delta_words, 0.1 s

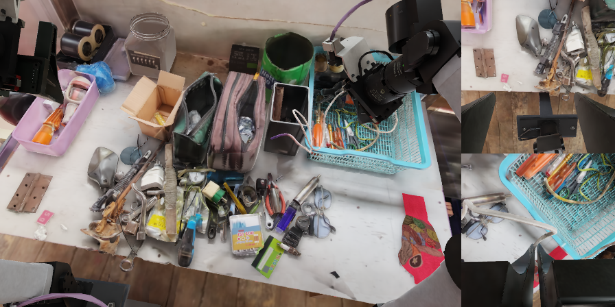R 295 458 358, -8 92 38, 74 -20 64, 2. L -300 357 310, 7 87 48, 99 -1 -13, 87. Camera 726, 4 87 50, 100 -5 0

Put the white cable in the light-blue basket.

R right 25 down 9 away 38 tipaway 1 ccw 6 tipright 2 close 2 L right 0 tipaway 0
